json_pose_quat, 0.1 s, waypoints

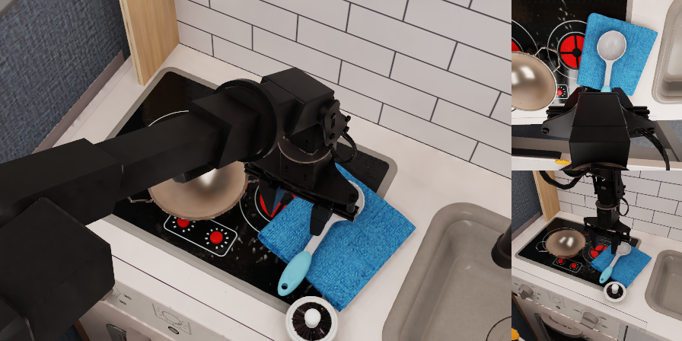R 306 -8 68, -1 -3 -100, 10 -99 2, 35. Camera 38 -153 595, 45 31 -84, 57 -82 0
{"arm": {"position": [0.306, -0.008, 0.068], "rotation": [0.012, 0.999, 0.050, -0.007], "gripper": 0.035}}

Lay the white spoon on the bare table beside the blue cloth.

{"arm": {"position": [0.316, -0.023, 0.053], "rotation": [0.004, 0.999, 0.032, -0.005], "gripper": 0.034}}
